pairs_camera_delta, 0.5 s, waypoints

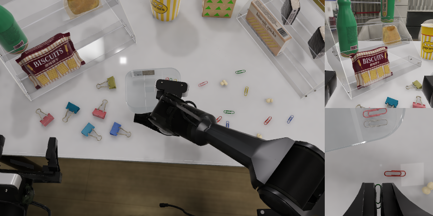R 15 46 848, 2 17 99, 99 14 -4, 4. L -277 71 693, 5 -92 39, 100 7 4, 90. Camera 850, 0 -36 -93

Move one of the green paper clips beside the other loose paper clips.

R: position x=+135 y=-31 z=+18 rotation rx=+0.1 ry=+0.0 rz=-1.8 grip=-3
